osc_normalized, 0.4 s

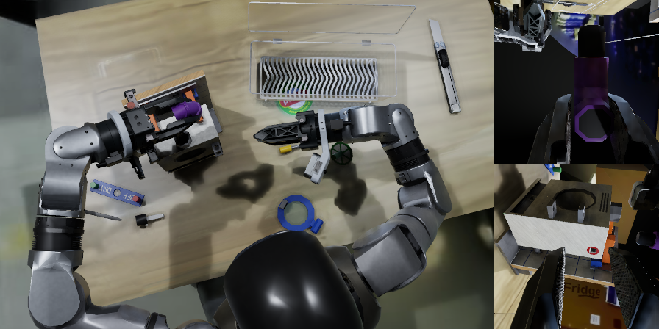R 250 -87 140, 37 91 -20, 1 21 98, 31. L 313 7 250, -3 -95 -31, 100 -4 1, 23. Camera 100 19 931, 15 -8 -99, -46 -89 0

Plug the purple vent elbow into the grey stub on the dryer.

[0.007, -0.009, -0.003, 0.028, 0.018, -0.004, 0.24, -0.018, 0.055, -0.027, 0.002, 0.017, -0.012, 1.00]
